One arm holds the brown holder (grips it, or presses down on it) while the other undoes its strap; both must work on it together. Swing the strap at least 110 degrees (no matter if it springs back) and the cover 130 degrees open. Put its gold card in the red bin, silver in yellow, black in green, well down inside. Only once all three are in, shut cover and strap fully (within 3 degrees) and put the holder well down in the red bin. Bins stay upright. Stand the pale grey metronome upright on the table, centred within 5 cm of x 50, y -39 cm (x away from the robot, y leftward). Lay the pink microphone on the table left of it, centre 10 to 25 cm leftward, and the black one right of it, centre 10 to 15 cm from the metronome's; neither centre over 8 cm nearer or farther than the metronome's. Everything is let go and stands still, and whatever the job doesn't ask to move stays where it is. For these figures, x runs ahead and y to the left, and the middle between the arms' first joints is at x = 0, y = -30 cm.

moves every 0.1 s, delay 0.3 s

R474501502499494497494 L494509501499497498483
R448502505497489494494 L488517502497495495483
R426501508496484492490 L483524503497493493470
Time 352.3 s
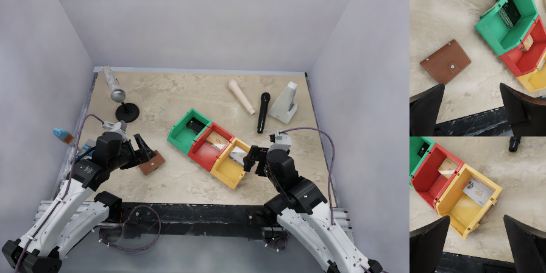C561 R554700336484555582596527501087 L449706342533568566587452507086

R420491515500487494494 L485522504498494491482
R420477522504491499490 L490517505501496489470
R415471523506490503494 L491516507502497489482
R411471521506488503490 L491516507502498489470
R410475519504486502494 L491516508502498489482
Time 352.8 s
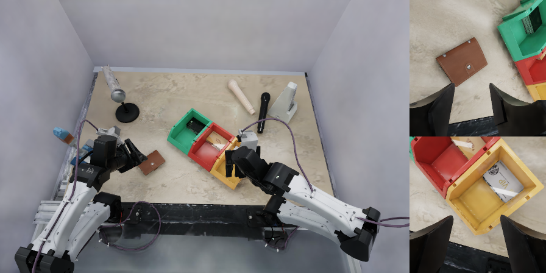C561 R531709336478571567597510521075 L440718342526573563583450524048

R410479516503484500489 L492516508502499489470
R410480514502482499493 L492517508502499490482
R409481511500480498490 L497509507503502492490
R409483508499478497494 L502500507505504495500
R413487506498478496490 L506491508507506497500
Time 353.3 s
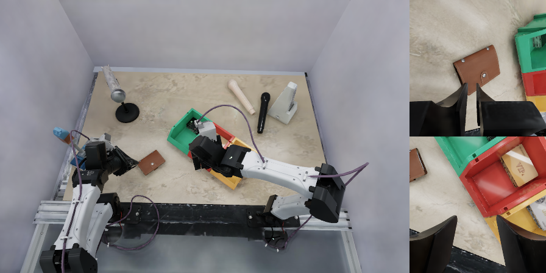C561 R499707342471574561593506537059 L433728343526573563573442537000

R420492502496478493494 L506491507507505498500
R436506497493481490494 L505493505505504498500
R449517494491484488500 L505494504505504499500
R469533488487489485500 L504495504504504499500
R481543486485492484500 L504494504504504499500
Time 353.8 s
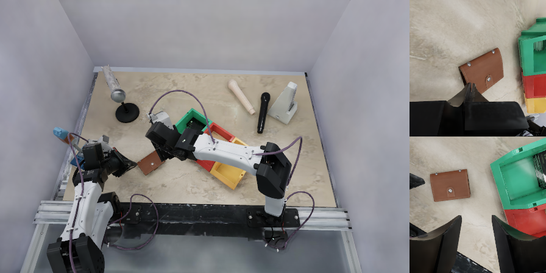C561 R464706349462578550583504556048 L432730344528572564571440536000

R486547484483495483500 L504495503503503499500
R488548484483496484500 L504494503504503498500
R493529487487497489500 L504494504504503498500
R501512487492498493500 L504494504503503498500
R507494489496499496500 L504495503503503498500
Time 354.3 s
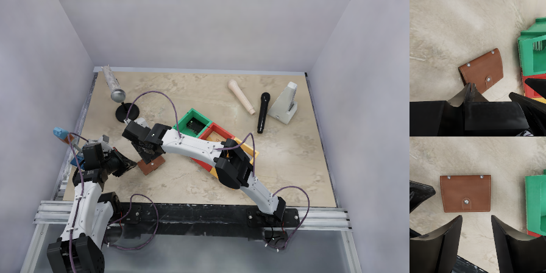C561 R452725348474591532578500563047 L432730344528571564571440535000

R501482494 L504494503504503499500
R497481496 L504494503504503499500
R497483497 L504494503504503499500
R497485497 L504496503503503498500
R497486496 L504496503503503498500
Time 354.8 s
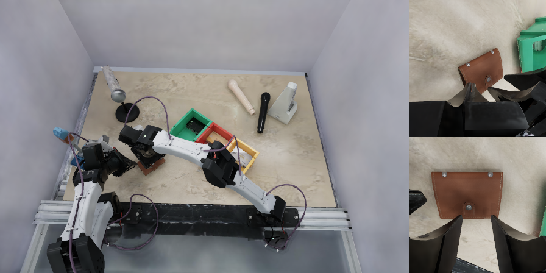C561 R453731346481595525577499564047 L432730344529571564571440535000

R497486497 L504496503502503498500
R497486497 L503496503503503499500
R496486497 L503496502503503499500
R497486497 L503496502503502499500
R496486497 L503496502503502499500
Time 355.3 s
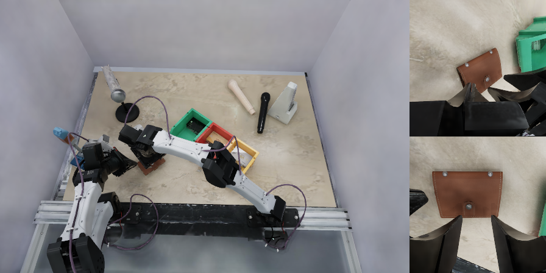C561 R453731346481595525577498564047 L433729344529571564571439534000

R497486497 L502496502502502499500
R497486497 L502497502
R497486497 L502497502
R497486497 L502496503502502499500
R497486497 L502496503503502499500
R496486497 L502495503503502499500
R496487497 L502496503503502499500
R497490497 L502496502503502499500
R499494497 L502496502502502499500
R499494498 L502496502502502499500
R499494498 L502497502
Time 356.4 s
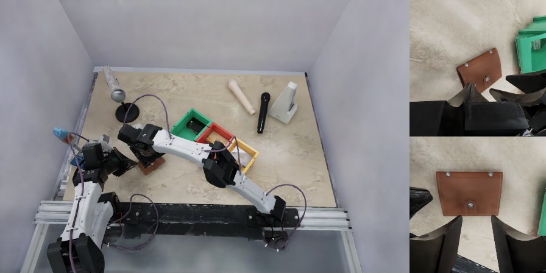C561 R452729346480595526577499564047 L433729344530570565571439534000

R499494498 L502496502502502499500
R499494498 L504502504502502499500
R499494498 L506508506502503499500
R499494498 L506512506502503499500
R499494498 L506513506502502499500
R499494498 L504509508504501500500
R499494498 L503507509504501500500
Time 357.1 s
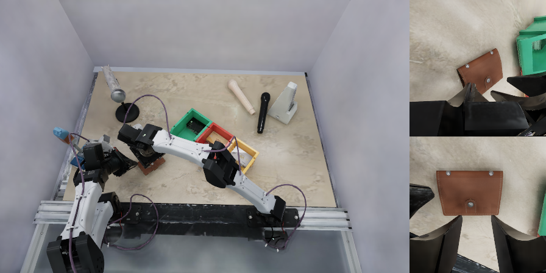C561 R452729346480595525577499564047 L433732344531571564572439534000

R499494498 L502507509504500500500
R499494499 L501508508503500500500
R499494499 L501511505
R499494499 L500511502
R500495500 L500511499
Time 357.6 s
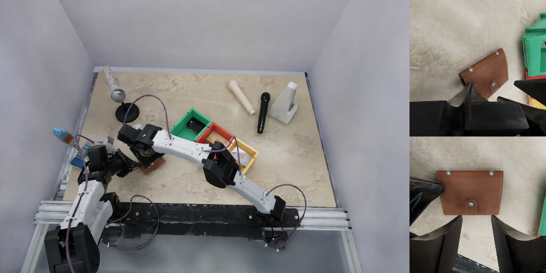C561 R452729345480595525577499564047 L434736346532569565572437531000

R500494500 L500512495
R500494500 L500512494497500501500
R500494500 L500511493496499501500
R499494500 L499512493496499501500
R500494500 L499511492495499501500
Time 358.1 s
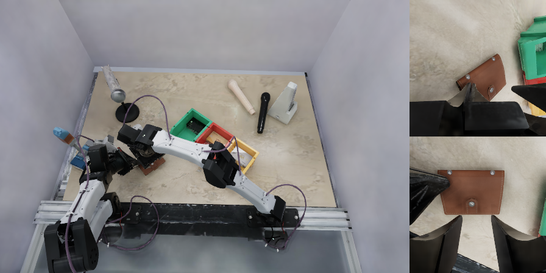C561 R452729345480595525577499564047 L435736348533566568571435528000

R499494500 L500511492495499501500
R499495500 L499511492495499501500
R499494500 L499511492495499501500
R499495500 L500511492495499501500
R499495500 L499511492495499501500
R499494500 L499510492495499501500
R499494501 L500510492495499501500
R499494501 L499510492495499501500
R499494501 L499510492495499501500
R499494501 L500510492495499501500
R499494501 L499510492495499501500
R499495501 L499510492495499501500
R499495501 L500510492495499501500
R499495501 L499510492495499501500
R499494501 L499510492495499501500
R499494501 L500510492495499501500
R499494501 L499510492495499501500
R499495501 L499510492495499501500
R499495501 L500510492495499501500
R499494501 L499510492495499501500
R499495501 L499510492495499501500
R499495501 L500510492495499501500
R499495501 L499510492495499501500
R499495501 L499510492495499501500
R499495501 L500510492495499501500
R499495501 L499510492495499501500
R499495501 L499510492495499501500
R497500500499501501500 L500510492495499501500
R495505499498502500500 L499510492495499501500
R494508499498502499500 L499510492495499501500
R495515498498502498500 L500510492495499501500
R499529497497502495500 L499510492495499501500
R504542495496501492500 L499510492495499501500
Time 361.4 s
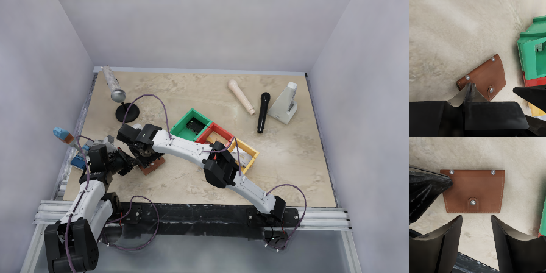C561 R450725345477594526578502563047 L435736348533565568571435528000

R504542496496501492500 L500510492495500501500
R504540497497500493500 L499510492495499501500
R504539497497500493500 L499510492495499501500
R504539497497500494500 L499510492495499501500
R503538498498500494500 L499510492495499501500
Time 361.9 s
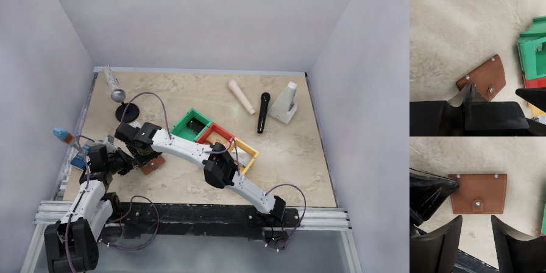C561 R449726345476594526578503562047 L435736348533565568571435528000

R503538498498500494500 L499509492495499501500
R502533498498500495500 L499510492495499501500
R502532499498500495500 L499510492495499501500
R502532498498500495500 L499510492495499501500
R503532498498500495500 L499510492495499501500
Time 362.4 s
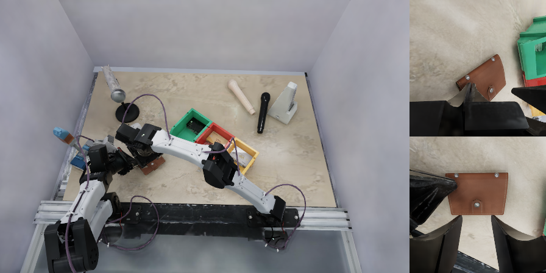C561 R449728345477594525578503562047 L435736348533565568571435528000

R503533498498500495500 L499510492495499501500
R500500500500500500500 L499510492495499501500
R500500500 L499510492495499501500
L499510492495499501500
L499510492495499501500
L499510492495499501500
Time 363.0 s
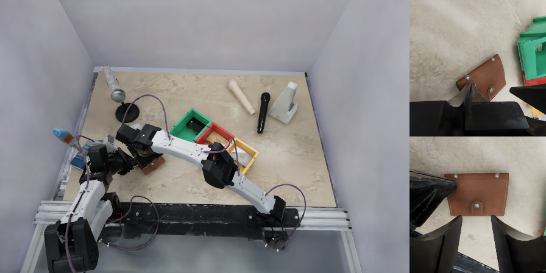C561 R450729345478594525578502562047 L435736348533565568571435528000

L499510492495499501500
R500502500 L499510492495499501500
R500503500 L499510492495499501500
R500503500 L499510492495499501500
R500504500 L499510492495499501500
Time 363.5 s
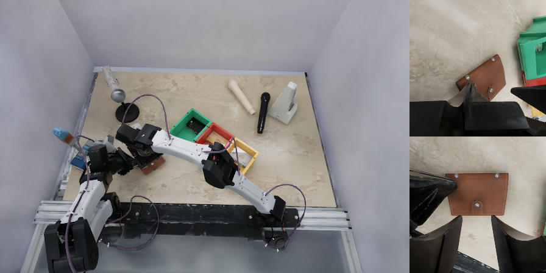C561 R450728345477594525578503562047 L435736348533565568571435528000

R500504500 L499510492495499501500
R500504500 L499510492495499501500
R500504500 L499510492495499501500
R500504500 L499510492495499501500
R500504500 L499510492495499501500
R499502500 L499510492495499501500
L499510492495499501500
L499510492495499501500
L499510492495499501500
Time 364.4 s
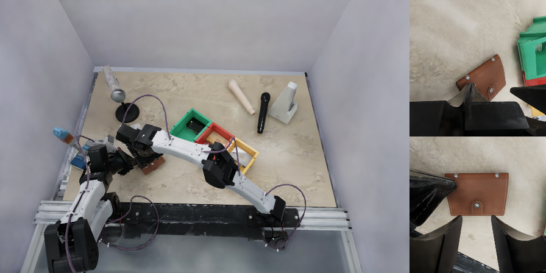C561 R450729345477594525578502562047 L435736348533565568571435528000

R500505500500500499500 L499510492495499501500
R500510500499500498500 L499510492495499501500
R500510500 L499510492495499501500
R500514500499500497493 L499510492495499501500
R500517499499500497493 L499510492495499502500
R501519499499500496495 L499510492495499501500
R501522499498500496500 L499510492495499501500
R501525499498500495500 L500511492495500501500
R501528499498500495500 L500510492495499501500
R501528499498500495500 L499511492495499501500
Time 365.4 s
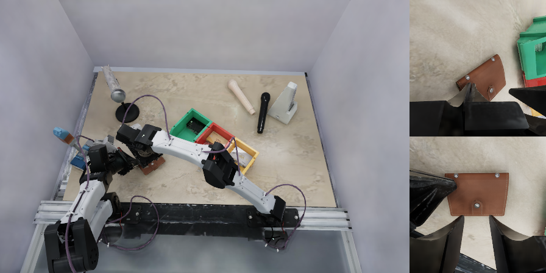C561 R450729345477594525578503562041 L435736348533565568571435528000

R501527499498500495500 L499511492495499501500
R501525499498500495500 L499511492495499501500
R501524500498500495500 L499511492495499501500
R501523500499500496500 L499510492495499501500
R501521499499500496500 L499511492495499501500
R501519499499500496500 L499511492495499501500
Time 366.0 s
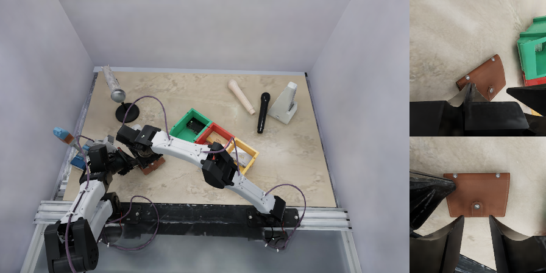C561 R450731345479595524578502562041 L435736348533565568571435528000

R502520499499500496500 L499511492495499501500
R502520499499500496500 L499511492495499501500
R502519500499501496500 L499511492495499501500
R502520500499501496500 L499511492495499501500
R502520500499500496500 L499511492495499501500
R502520500499500496500 L499511492495499501500
R502520500499500496500 L499511492495499501500
R502520500499500496500 L499511492495499501500
R502520500499500496500 L499511492495499501500
R502520500499500496500 L499511492495499501500
R502519500499500496500 L499511492495499501500
R502516500499500496500 L499511492495499501500
R501508500 L499511492495499501500
L499511492495499501500
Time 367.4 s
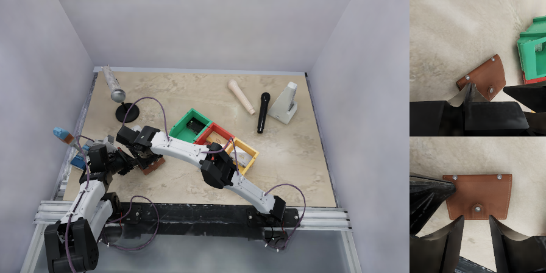C561 R450734345480595524579501562041 L435736348533565568571435528000

L499511492495499501500
L499511492495499501500
L499511492495499501500
R502501500 L500511492495500501500
R502501500 L500511492495500501500
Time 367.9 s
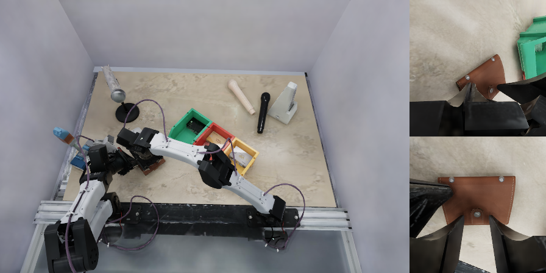C561 R449736345481595523579501562041 L435736348533565568571435528000

R502501500 L500510492495500501500
R502502500 L500510492495500501500
R503502500 L500509492495500501500
R503503500 L500509492495500501500
R504504500 L500509492495500501500
R504505501500500499480 L500509492495500501500
R504505501500500499480 L500509492495500501500
R504505500500500499472 L500508492495500501500
R504504500499500499485 L500509492495500501500
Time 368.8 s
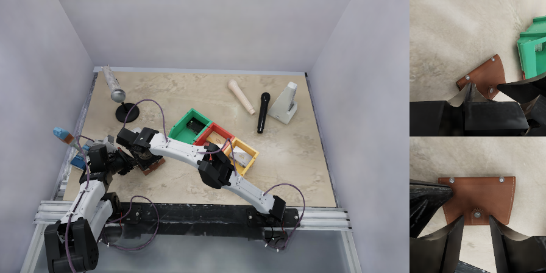C561 R449736345481595523579501562036 L435736348533565568571435528000

R503505499499500500488 L500509492495500501500
R503505499499500500489 L500509492495500501500
R503505499499500500489 L500509492495500501500
R503505499 L500509492495500501500
R503505499 L500509492495500501500
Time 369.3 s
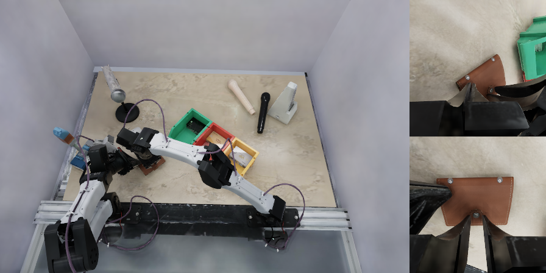C561 R450736345482595524579500562020 L435736348533565568571435528000

R503504499 L500509492495500501500
R503505499 L500509492495500501500
R503505499 L500508492495500501500
R503505499 L500508492495500501500
R503504499 L500508492495500501500
R503505499 L500508492495500501500
R503504499 L500508492495500501500
R503504499 L500508492495500501500
R503504499 L500508492495500501500
R503504499 L500507492495500501500
R503504499 L500507492495500501500
R503504499 L500506492495500501500
R503502498504500504490 L500506492495500501500
R502499498510500509490 L500506492495500501500
R503498497515500513490 L500505492495500501500
R502497498517500515490 L500505492495500501500
R501497498518500516490 L500505492495500501500
R502498497518500516490 L500505492495500501500
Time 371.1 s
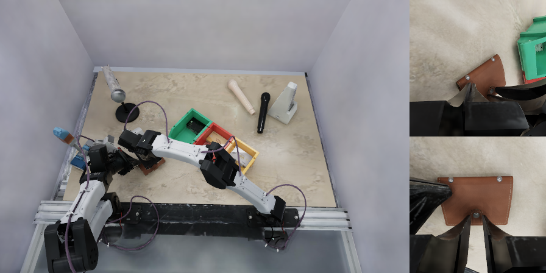C561 R450735345475592531579500562020 L435736348533565568571435527000

R504499497518500516490 L500505492495500500500
R504499496519500516490 L500505492495500500500
R504500496519500516490 L500505492495500500500
R504500496519500516490 L500505492495500500500
R505501496519500516490 L500505492495500500500
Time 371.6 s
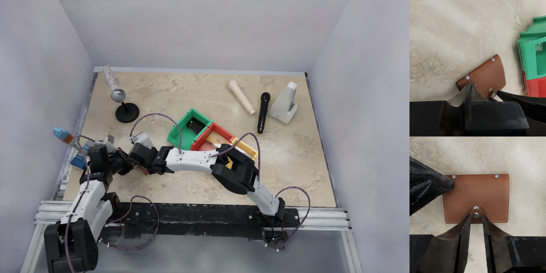C561 R452734343459576550579501562020 L435736348533565568571436527000

R505501497519500516490 L500505492495500500500
R505502496519500517490 L500505492495500500500
R505502497519499517490 L500505492495500500500
R505502497519499517490 L500504492495500500500
R505502497518499516490 L500504492495500500500
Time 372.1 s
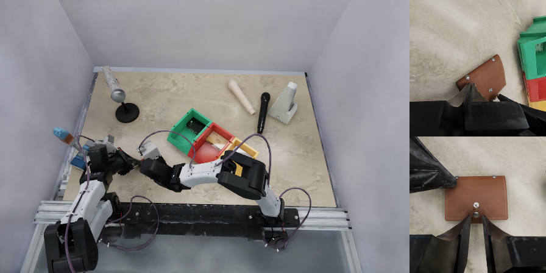C561 R453733341447553566579501562019 L435736348533565568571436527000

R503495499514499512490 L500504492495500500500
R501487501510499509490 L500504492495500500500
R499480504508499508490 L500505492495500500500
R497474506509499509490 L500504492495500500500
R495468508512499513490 L500504492495500500500
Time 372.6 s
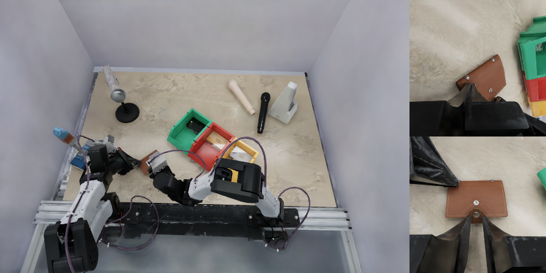C561 R454733339441531574579501562019 L435736348533565568571436527000

R492463511516499517490 L501504492495500500500
R489459514519499522490 L501504492495500500500
R487456516521500526490 L501505491495500500500
R490456514517500524490 L503505490494501499500
R493456510512500521490 L504504489494502498500
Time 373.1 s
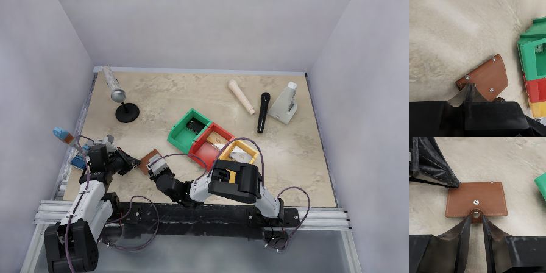C561 R454732340438523575577496564019 L434735349531565569572436528000

R495457508508500518490 L506505488493502497500
R496457507506500517490 L507505488493503497500
R496457507505500517490 L506504489494503497500
R496458507505500517490 L507504489494503497500
R497458507505500517490 L507505488494503497500
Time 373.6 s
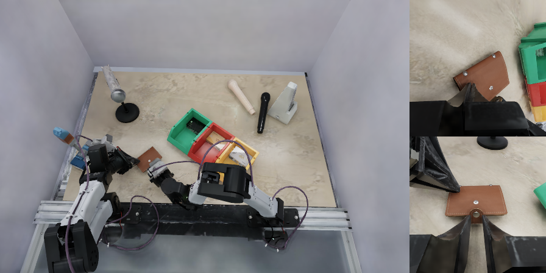C561 R452732341437511577576494564019 L433735350528565570573438529000

R496458507504500517490 L507505488494503497500
R497458507504501517490 L506505489494503497500
R497458507504501517490 L505505490494503497500
R497459507504501517490 L505504491494503497500
R496459507504500517490 L504504491493503497500
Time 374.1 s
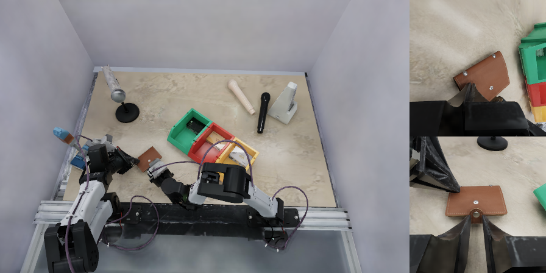C561 R452732341436511576576493564019 L433735350528565570573438529000

R496458506504500517490 L504503491494503497500
R496459506504500517490 L505503491494503497500
R496459507504500517490 L505502491495503497500
R496459507504500517490 L505502491495503497500
R496459507504500517490 L505502491495503497500
R497459507504500517490 L505502490495503497500
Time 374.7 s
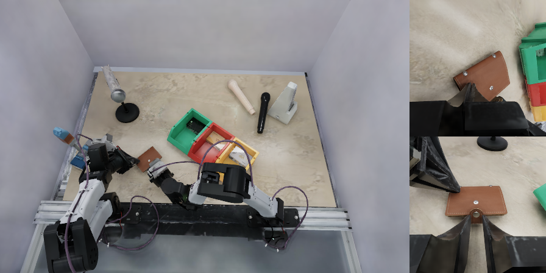C561 R452732341436510577576493564019 L433735350529566569573438529000

R497460507504500516490 L505501490495503497500
R497461506504500516490 L506501491495503497500
R498464506504500514490 L506501491495503497500
R498465506503500514490 L507502491495503497500
R498466506503500513490 L506502491495503496500
R498467506503500513490 L506502491496503496500
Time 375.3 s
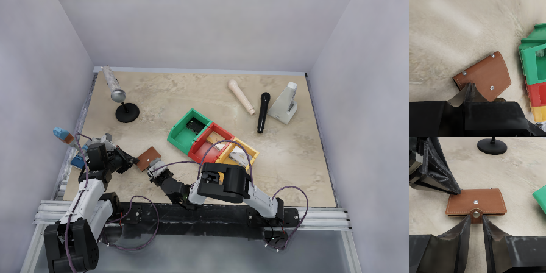C561 R451730341436508577576495564019 L432734350528566569573438529000

R498467506503500513490 L506502491496502496500
R498467506503500513490 L507502491496503497500
R498467506503500513490 L507502491496503497500
R498468506503500513490 L507502491496503497500
R499464506503500513490 L506502491496502497500
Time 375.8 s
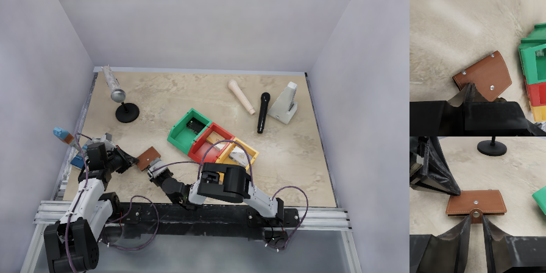C561 R451730341436507577577495564019 L432734350528566569573438529000

R499460505504500513490 L506501491495502496500
R499456505504500514490 L506501491495502496500
R499453505505500514490 L506501491495502496500
R499449505505500514490 L507502490495502496500
R500447505505500514490 L507502490495503496500
R500449505505500514490 L507502490495502496500
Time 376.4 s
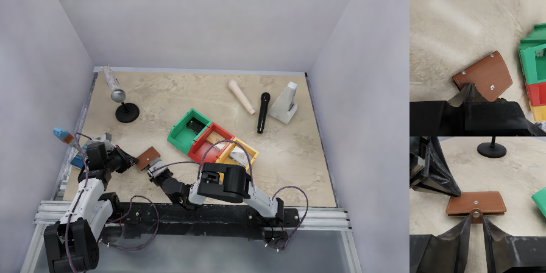C561 R451729341436506577577496564019 L432734350528566569573438529000

R500453504504500514490 L507503489495502496500
R500458503504500513490 L507503488495503496500
R500461503504500512490 L507504488494502496500
R501462503503500512490 L507504488494502496500
R501463503503500512490 L508503488494503496500
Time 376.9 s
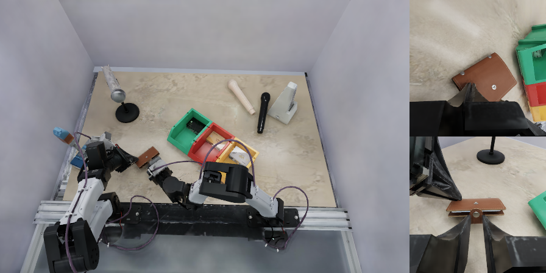C561 R451725342436503577577496564019 L432733351528566570573438528000

R501464503503500511490 L507503488494502496500
R501464503503500511490 L507503488494502496500
R501465503503500511490 L507503488494502496500
R501466503503500511490 L507503488494502496500
R501467502503500510490 L507503488494502496500
